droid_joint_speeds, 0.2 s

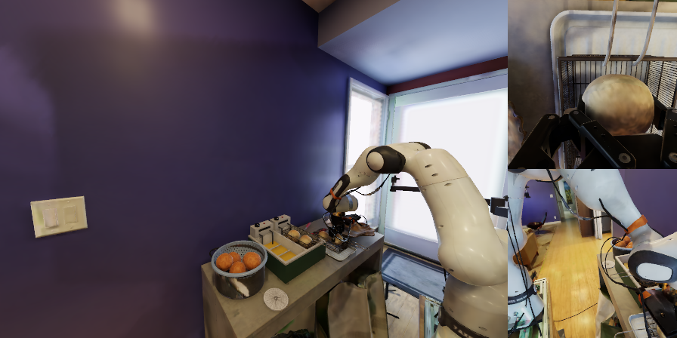R joints -23 27 -13 -119 10 146 -32, 472 -350 58, 0 -1 -100, 18 98 -1, 69. Camera 135 714 637, 70 -70 -12, -71 -71 -1

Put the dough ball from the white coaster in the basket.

[-0.03, 0.10, 0.03, 0.01, 0.03, 0.08, -0.02, 0.66]
